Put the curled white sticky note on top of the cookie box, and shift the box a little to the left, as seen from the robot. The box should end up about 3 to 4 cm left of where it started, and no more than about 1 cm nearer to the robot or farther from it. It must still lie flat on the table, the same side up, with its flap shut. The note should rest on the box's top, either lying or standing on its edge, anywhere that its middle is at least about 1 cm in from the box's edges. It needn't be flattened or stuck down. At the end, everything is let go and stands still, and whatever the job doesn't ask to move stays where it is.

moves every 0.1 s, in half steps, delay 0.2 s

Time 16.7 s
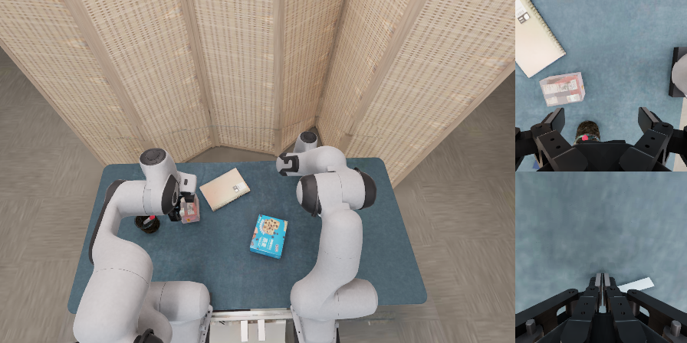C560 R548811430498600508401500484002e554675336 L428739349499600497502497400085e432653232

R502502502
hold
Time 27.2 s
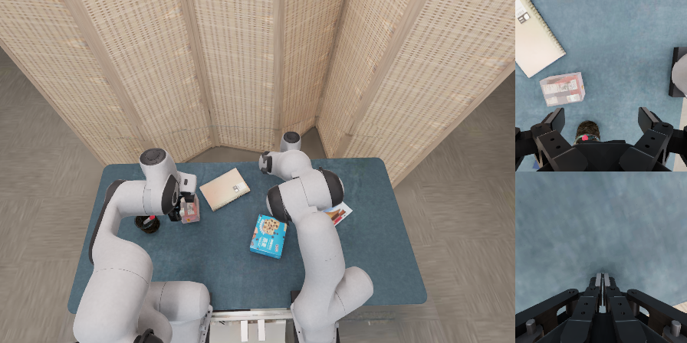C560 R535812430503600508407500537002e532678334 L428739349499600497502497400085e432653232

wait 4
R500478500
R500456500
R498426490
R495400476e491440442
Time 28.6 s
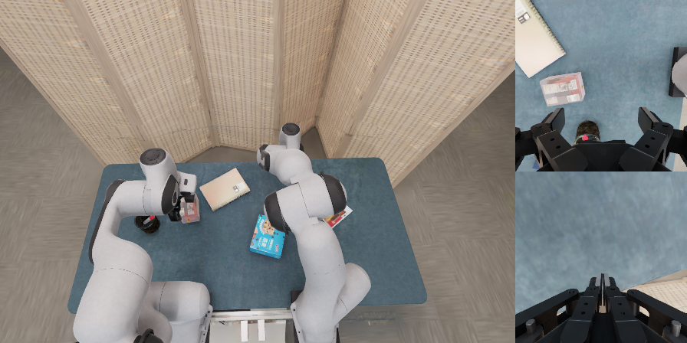C560 R533793429504599512406499535002e530668324 L428739349499600497502497400085e432653232

R510498464492504500499
R505496468494504500499
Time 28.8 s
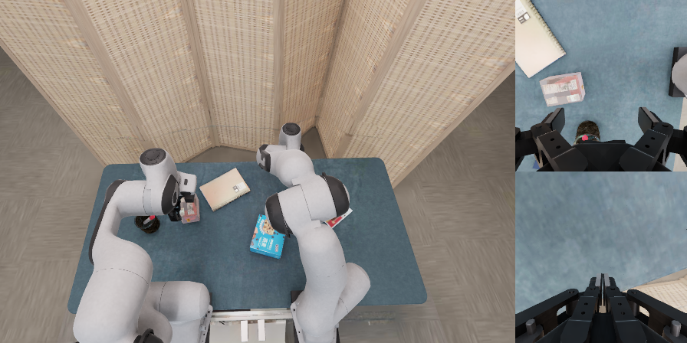C560 R532792427503599511407498536002e530666322 L428739349499600497502497400085e432653232

R503494472494502500499
R503492472494502500499
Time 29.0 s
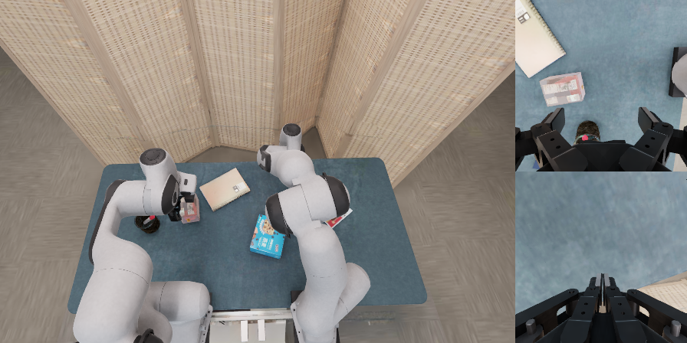C560 R533792427503599511407499536002e530666322 L428739349499600497502497400085e432653232

R503492474494502500499
R503492474494502500499
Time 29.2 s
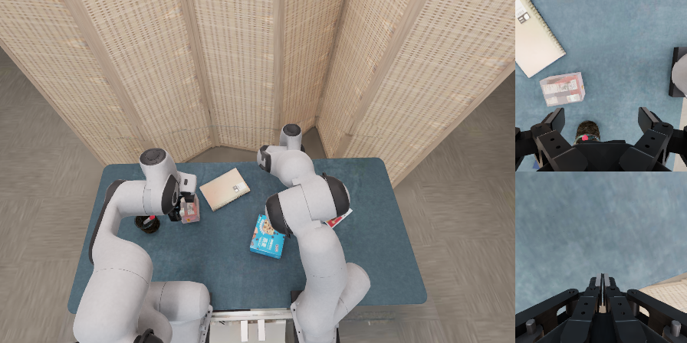C560 R533792426503599510407499536002e531666322 L428739349499600497502497400085e432653232

R503492474494502500499
R503492474494502500499
R503492474494502500499
R503490476
R501490480
R501492486
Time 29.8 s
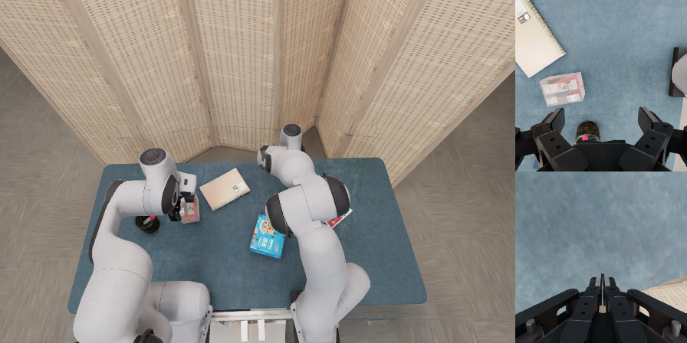C560 R533792425503600509407499536002e531666321 L428739349499600497502497400085e432653232

R498494492
R500498494
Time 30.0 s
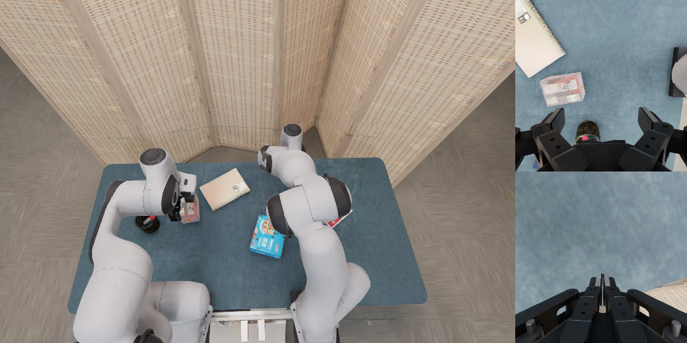C560 R534792424503600508407500536002e531665321 L428739349499600497502497400085e432653232

R500498496
R500498496
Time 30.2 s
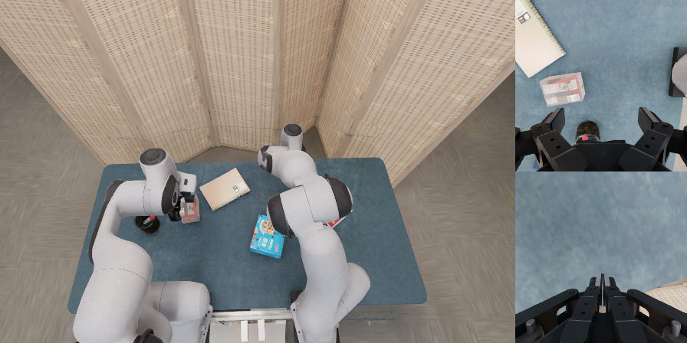C560 R534791424503600508407499536002e531665320 L428739349499600497502497400085e432653232

R500498496
R500498496
R500498496
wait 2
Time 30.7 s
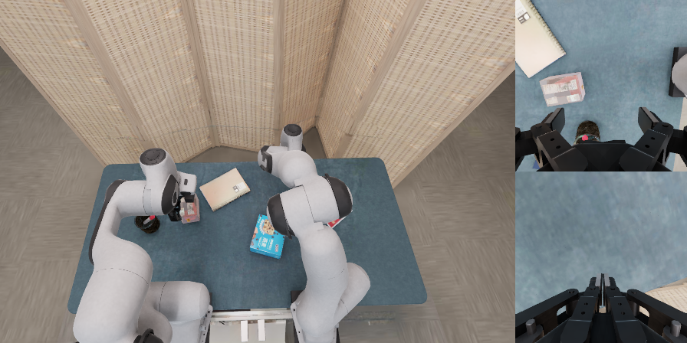C560 R534791423503600508407500536002e531665320 L428739349499600497502497400085e432653232

hold
hold
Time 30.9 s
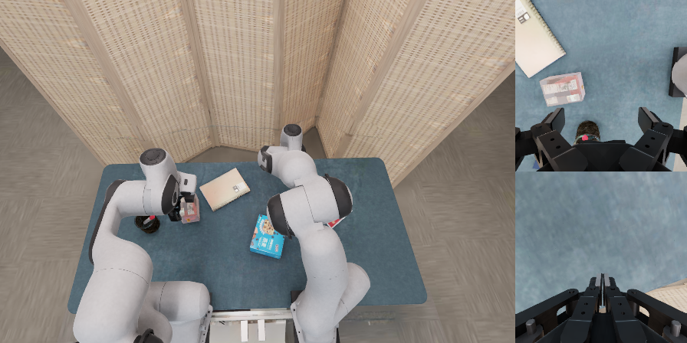C560 R534791423503600508407500537002e531665320 L428739349499600497502497400085e432653232

hold
hold
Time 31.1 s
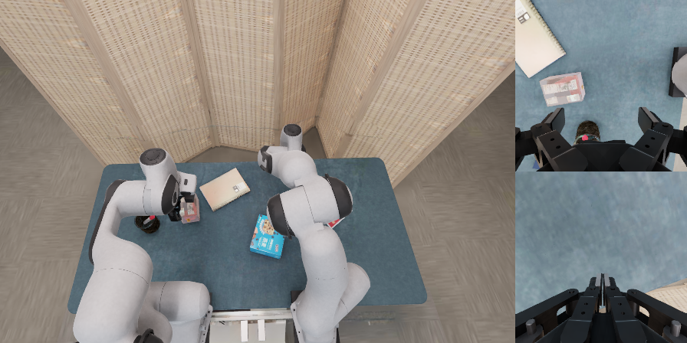C560 R534791423503600508407500537002e531664320 L428739349499600497502497400085e432653232

R493500474500484500499
R486500447500468500499
R479498423500454500499
R476496413504446502499
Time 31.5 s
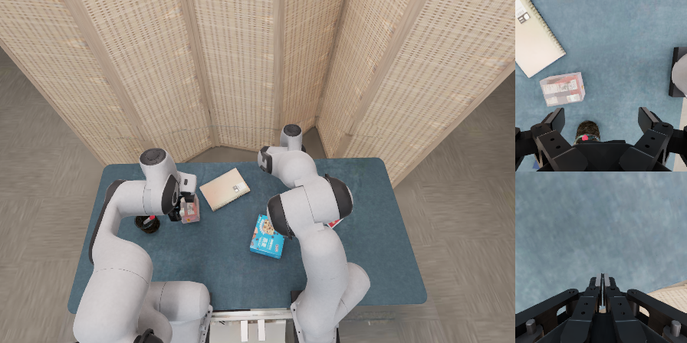C560 R533791422503600507406501534002e532664319 L428739349499600497502497400085e432653232

R474494409506442504499
R474492409506440504499
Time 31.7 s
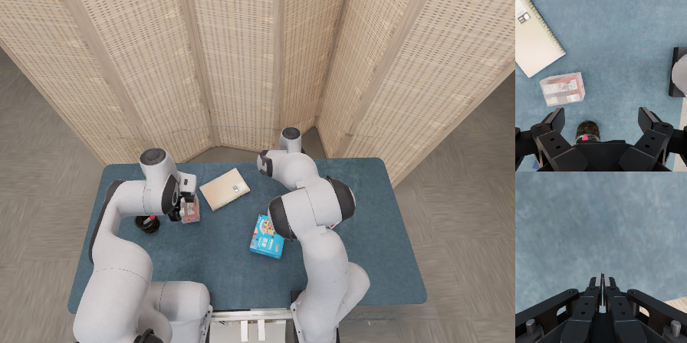C560 R532792414503600506402502521002e533661316 L428739349499600497502497400085e432653232

R476492409506440504499
R476490411506440504499
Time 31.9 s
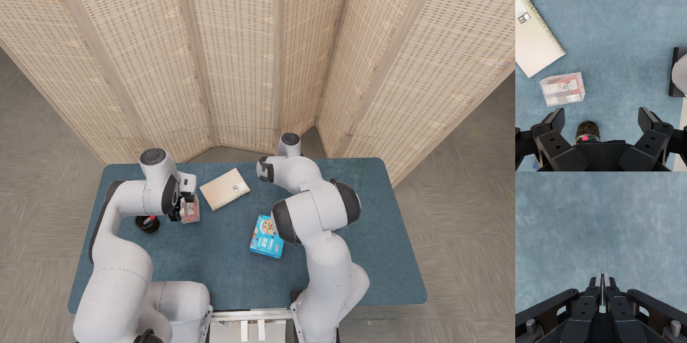C560 R531792409502600506401502510002e534659313 L428739349499600497502497400085e432653232

R476490413506442504499
R476490413508442504499
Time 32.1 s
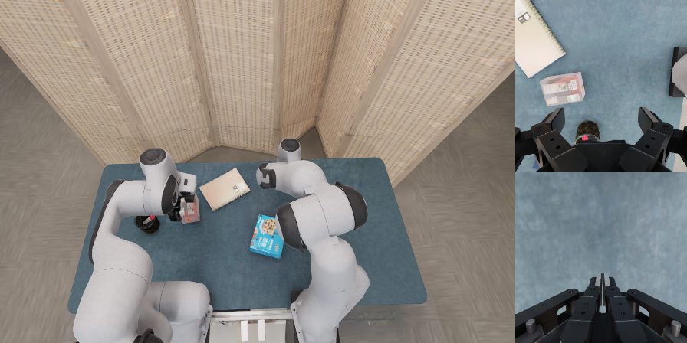C560 R529792402501600505400501496002e537656309 L428739349499600497502497400085e432653232

R476490415508440504499
R476490415508440504499
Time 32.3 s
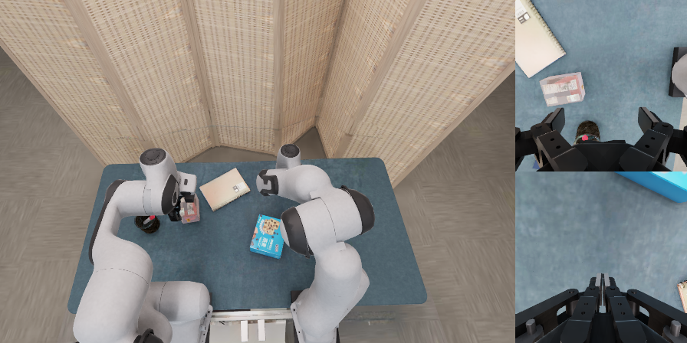C560 R527792395500600505402501482002e540653305 L428739349499600497502497400085e432653232

R478488415508440504499
R478488415508442504499
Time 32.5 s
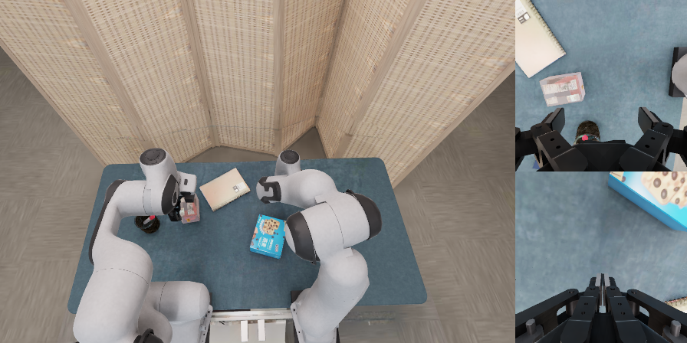C560 R525792387499600505406500465002e543651301 L428739349499600497502497400085e432653232

R478488417508442506499
R476488417508442506499
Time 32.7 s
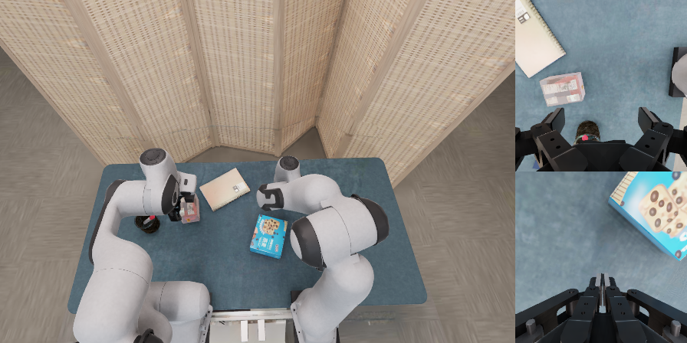C560 R524791380498600504412500452002e545649297 L428739349499600497502497400085e432653232

R476486419508440506499
R476486419508440504499
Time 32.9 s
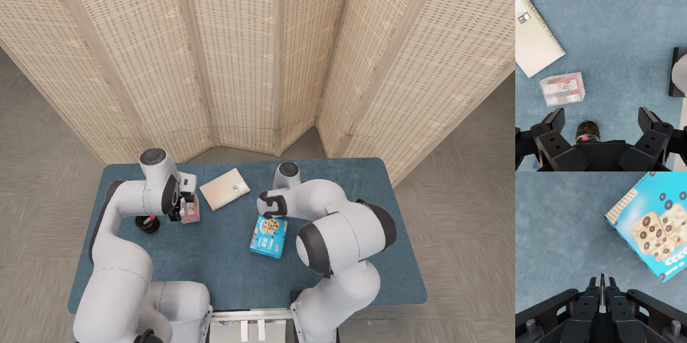C560 R523791375497600503418499443002e548648294 L428739349499600497502497400085e432653232

R476486421508442504499
R474486421508442506499
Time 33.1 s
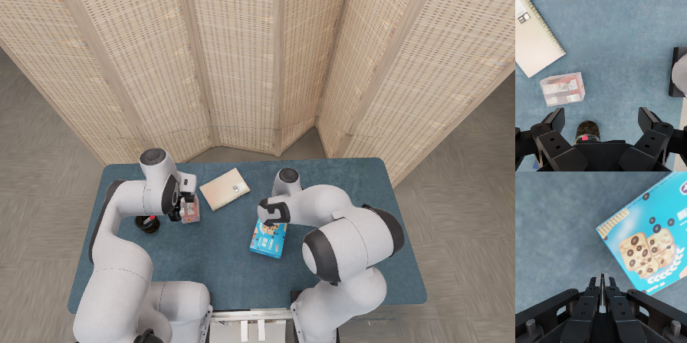C560 R521791368496600503427499432002e550647290 L428739349499600497502497400085e432653232

R473488423508444506499
R477490431508448506499
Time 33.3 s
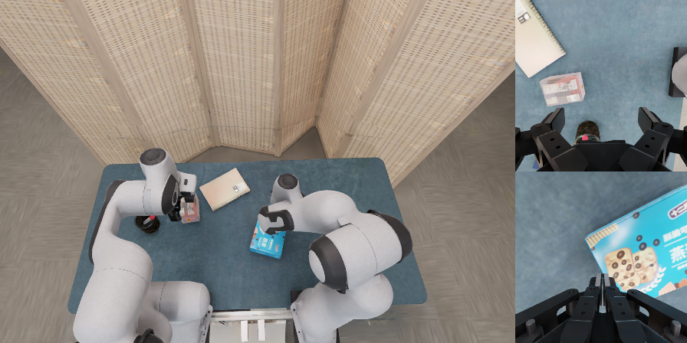C560 R520791361496600502437499422002e553646287 L428739349499600497502497400085e432653232

R480492449508458506499
R484502465508470506499
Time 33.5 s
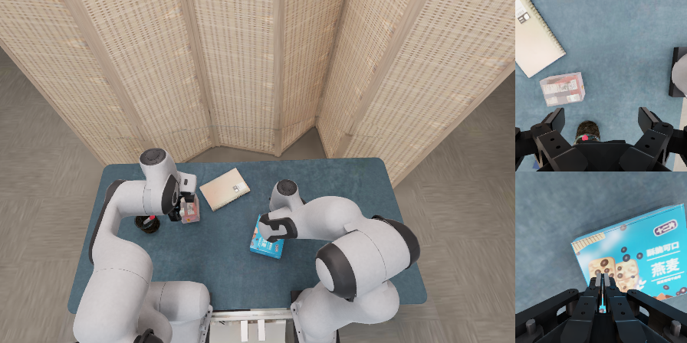C560 R518791354495600501449498414002e556645283 L428739349499600497502497400085e432653232

R487510479508480506499
R489516487508488504499
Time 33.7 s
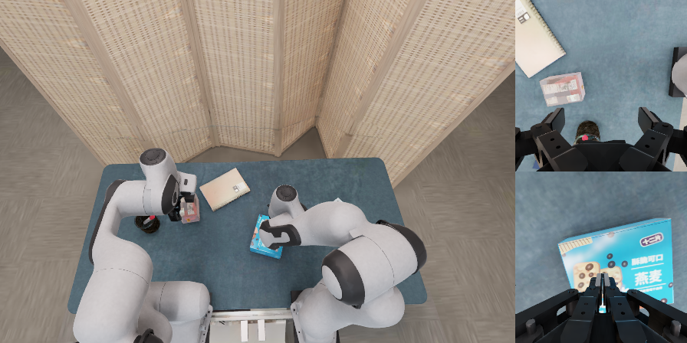C560 R517791349494600500457497410002e558645281 L428739349499600497502497400085e432653232

R490518494508492504499
R492516498508494504499
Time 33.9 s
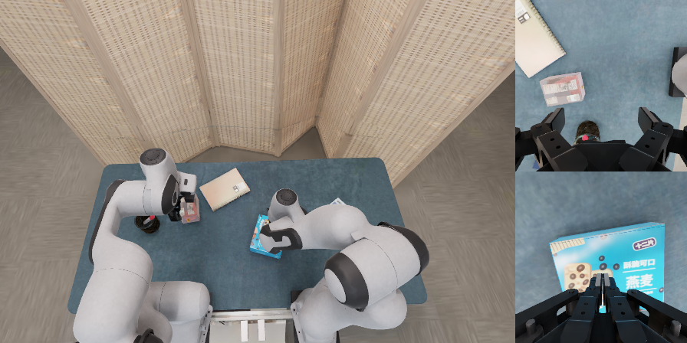C560 R517792346494600500462498408002e559645280 L428739349499600497502497400085e432653232

R494512506506494502499
R495514514506496502499
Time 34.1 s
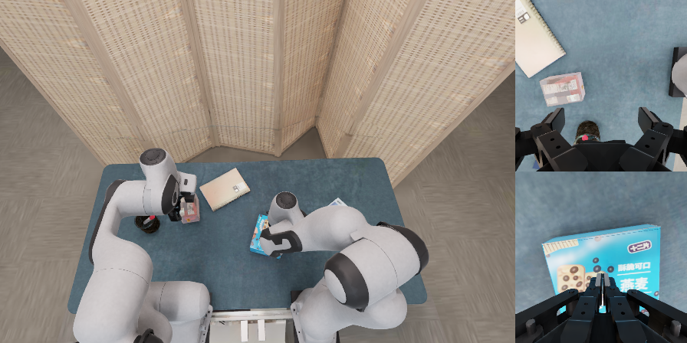C560 R516793344493600500463498407002e559645280 L428739349499600497502497400085e432653232

R495516520506498502499
R495520522506500502499
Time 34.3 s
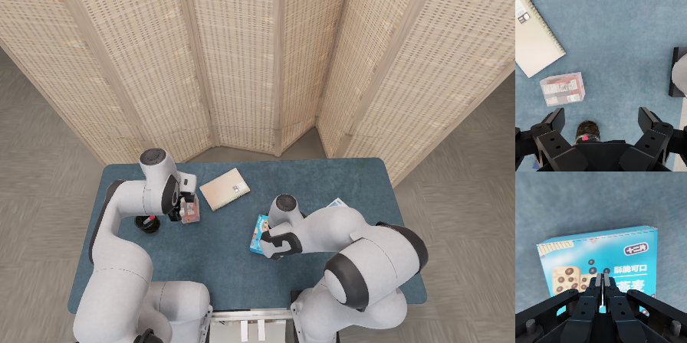C560 R516794343493600500465498406002e559645280 L428739349499600497502497400085e432653232

R497524522
R499520522
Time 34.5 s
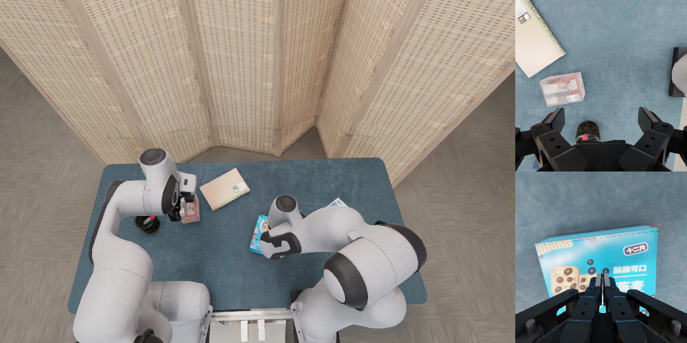C560 R516795343493600501465498406002e558645281 L428739349499600497502497400085e432653232

R499516522
R499510524506498502499
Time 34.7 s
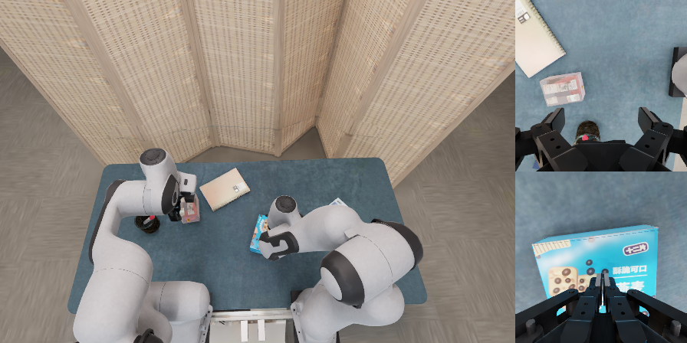C560 R515796342493600501464498407002e557645282 L428739349499600497502497400085e432653232

R499506526506498502499
R499502526506498502499
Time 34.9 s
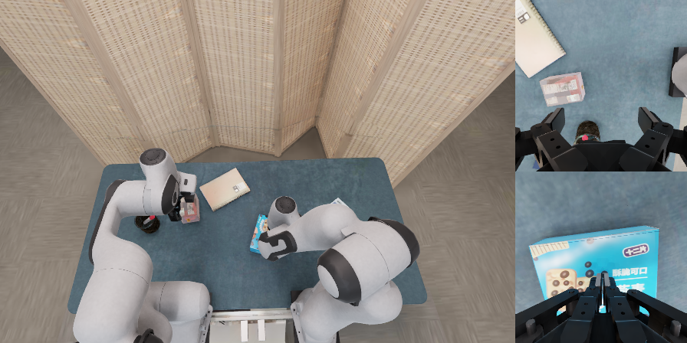C560 R516797342493600500464498407002e556645283 L428739349499600497502497400085e432653232

R499502526506500502499
R499502526506500502499
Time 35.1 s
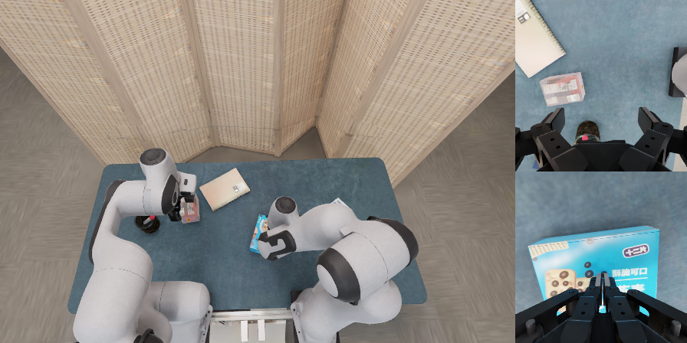C560 R516797342493600500465498406002e555645283 L428739349499600497502497400085e432653232

R499502526506500502499
R499502526506500502499
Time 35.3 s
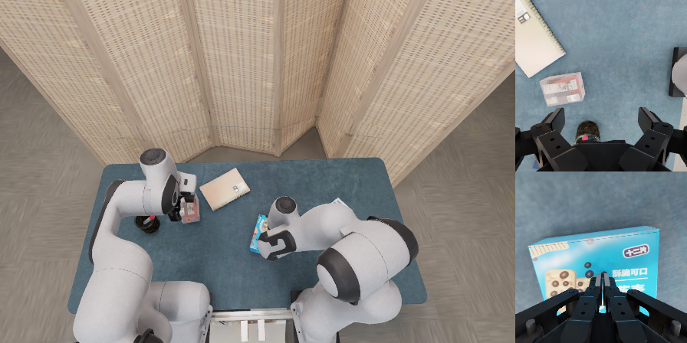C560 R516797342493600500465497406002e555645283 L428739349499600497502497400085e432653232

R499502526506498500498
R499502526506498500498
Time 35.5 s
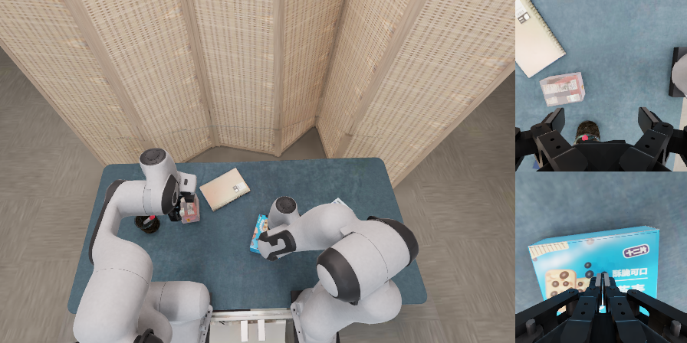C560 R516797342492600500465497407002e555645283 L428739349499600497502497400085e432653232

R499502526506498500498
R499502526506498500498
R499500526506498500540
R499498526506498500540
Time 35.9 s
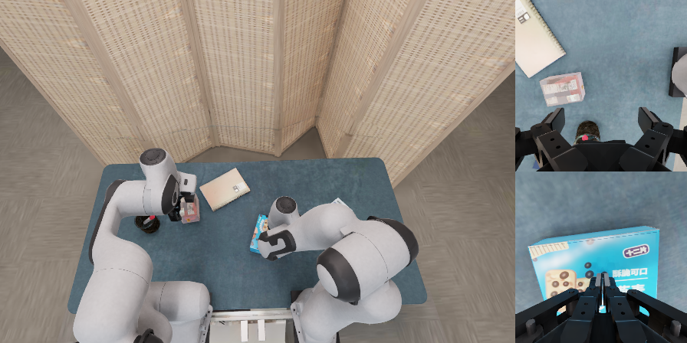C560 R516797342492600500465497407002e555645283 L428739349499600497502497400085e432653232

R499484524506500500540
R499468522506500500540
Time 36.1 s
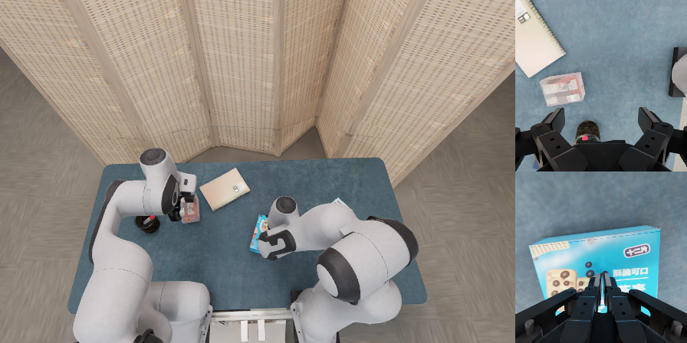C560 R516797342492600500465498406009e555645283 L428739349499600497502497400085e432653232

R509448524504496500540
R519428523502494500536
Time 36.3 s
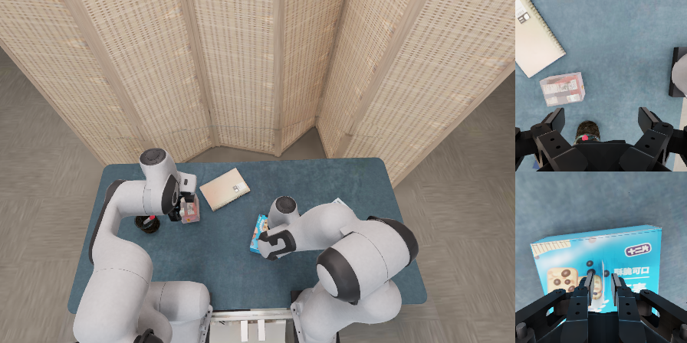C560 R515797343492600501465498406026e556645283 L428739349499600497502497400085e432653232

R547436528502486498527
R571448533502478496518
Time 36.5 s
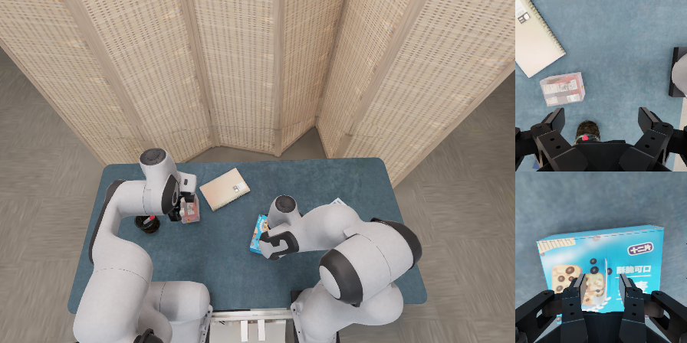C560 R516794344493600501468499405048e559645280 L428739349499600497502497400085e432653232

R575466531502476496510
R585484530500472496500
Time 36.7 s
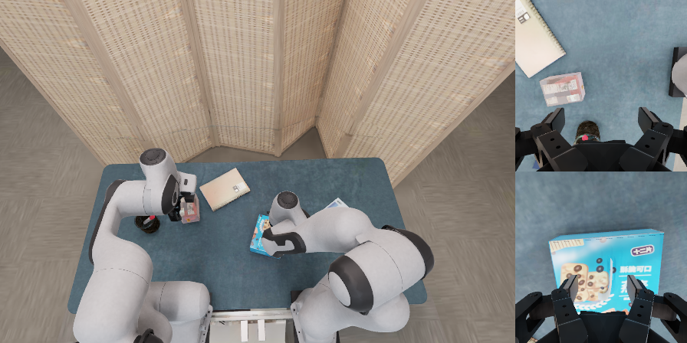C560 R520790346494600502472500404066e563645276 L428739349499600497502497400085e432653232

R583494530498472494500
R579498528498472494500
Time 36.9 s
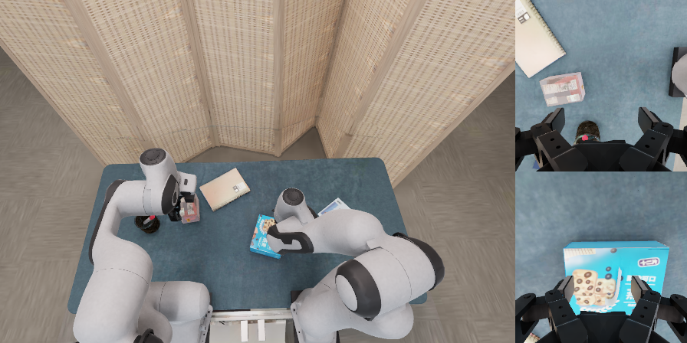C560 R524789347495600502477500403067e565645274 L428739349499600497502497400085e432653232

R561498525498478494500
R547508524500480494500
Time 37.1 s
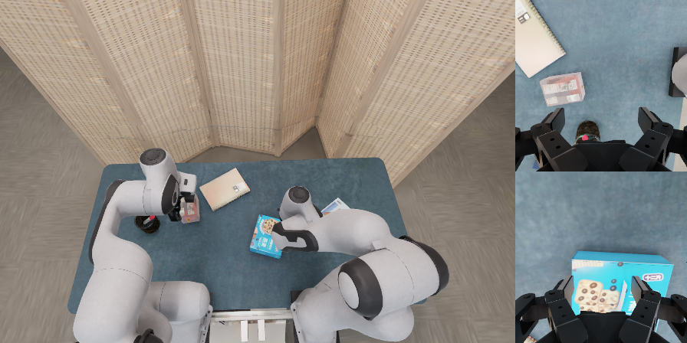C560 R529789349495600501483500401067e567645274 L428739349499600497502497400085e432653232

R535516522500482494500
R529522519500484494500
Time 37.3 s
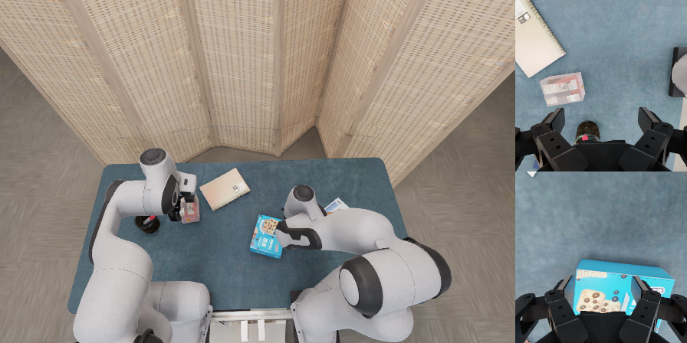C560 R533789350496600500489500401067e567645274 L428739349499600497502497400085e432653232

R527526521500486494500
R523524525502488496500
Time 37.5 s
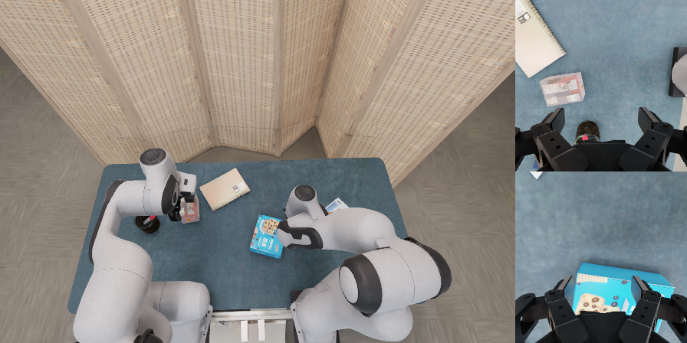C560 R535790349497600500493499400067e567645275 L428739349499600497502497400085e432653232

R521524527502488496500
R517522527502488496500
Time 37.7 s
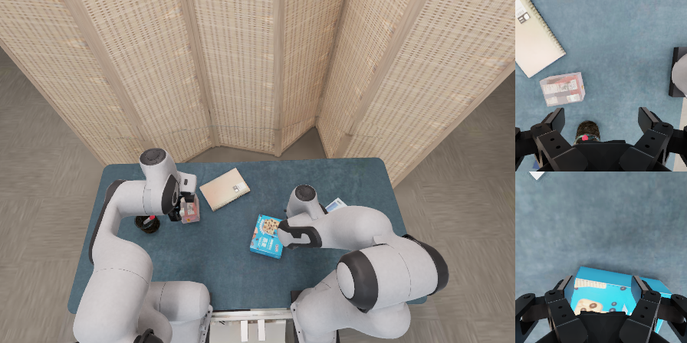C560 R536792349498600499496499400067e566645276 L428739349499600497502497400085e432653232

R515520527504490498500
R511518525504492498500
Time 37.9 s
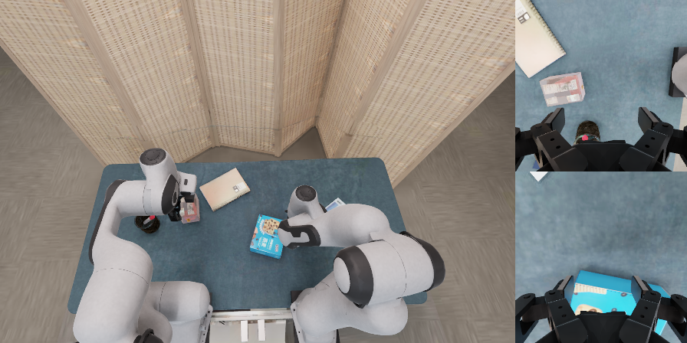C560 R538793350499600498499498400067e564645278 L428739349499600497502497400085e432653232

R507512522504494498500
R505508522
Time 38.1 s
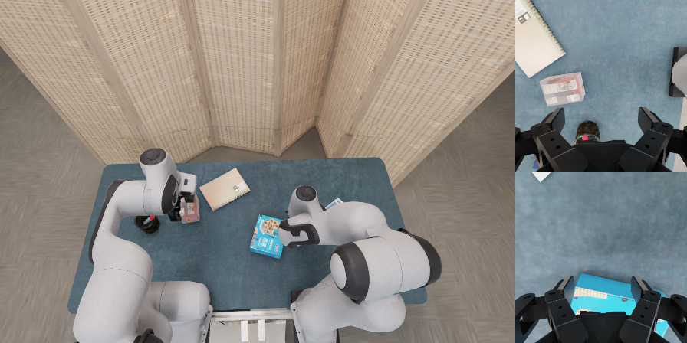C560 R539794350500600498501498400067e563645280 L428739349499600497502497400085e432653232

R503504522
R503502522
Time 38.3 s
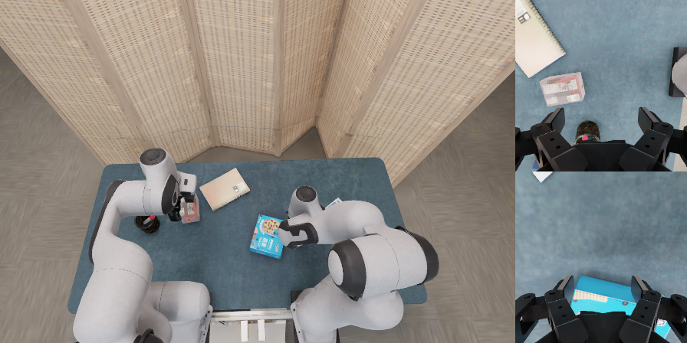C560 R539795350500600498502498400067e562645281 L428739349499600497502497400085e432653232

R503502522
R503500520
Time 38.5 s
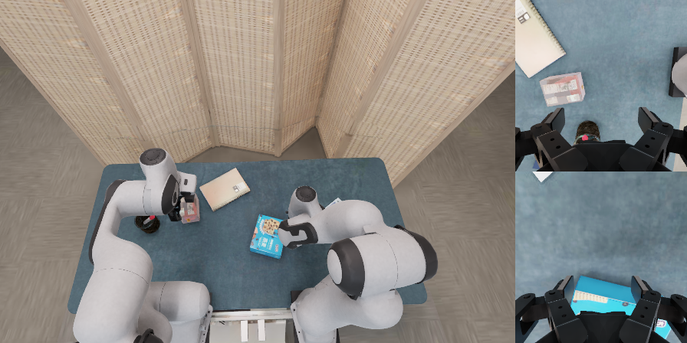C560 R539796350500600498502498400067e562645282 L428739349499600497502497400085e432653232

R501502518
R501502514
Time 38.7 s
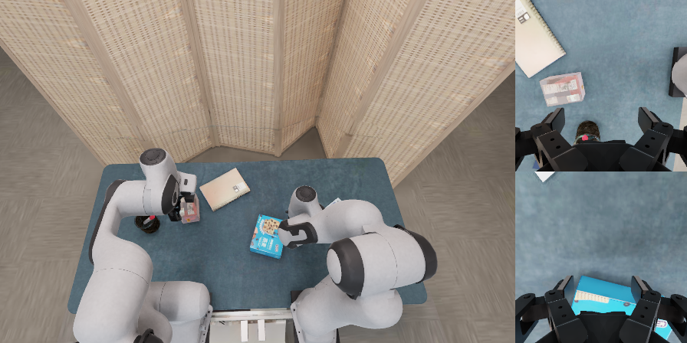C560 R539796351500600499503499400067e562645282 L428739349499600497502497400085e432653232

R501502512
R501502512
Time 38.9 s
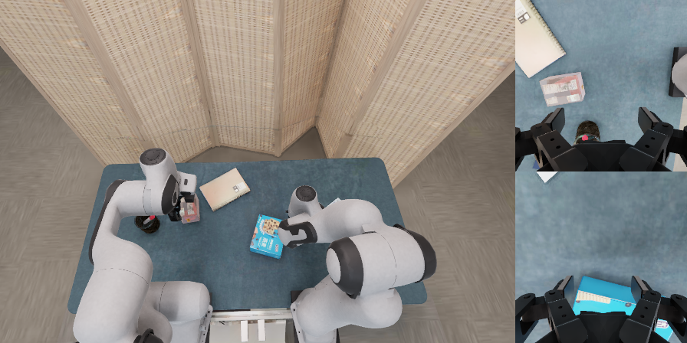C560 R539796351500600499503499400067e562645282 L428739349499600497502497400085e432653232

R501500512
R501500512
R501500512
R501500512
R501500512
R502500510
R500502506
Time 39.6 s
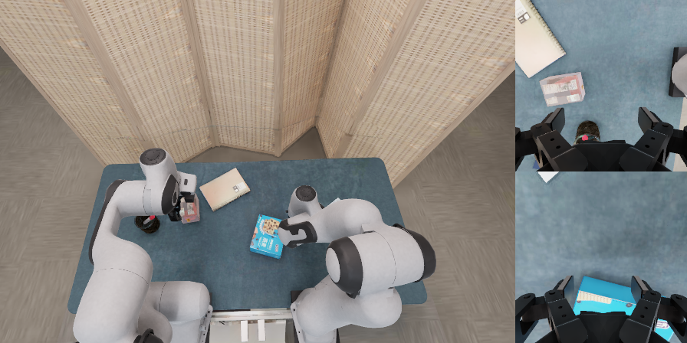C560 R539796352500600500503500400067e561645283 L428739349499600497502497400085e432653232

hold
hold
